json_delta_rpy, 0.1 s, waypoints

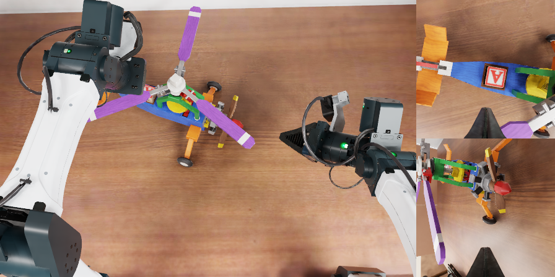R 301 -140 173, 42 76 -49, 0 -54 -84, 0. L 422 173 219, 44 -8 -90, -18 -98 0, 0. Camera 24 20 904, 36 0 -93, -3 -100 -1

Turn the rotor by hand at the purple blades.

{"right": {"position": {"x": -0.2, "y": 0.4, "z": -0.1}, "rotation": {"roll": -0.1, "pitch": 0.1, "yaw": 0.1}}, "left": {"position": {"x": -5.1, "y": 0.6, "z": -22.5}, "rotation": {"roll": 0.2, "pitch": 1.1, "yaw": -1.4}}}
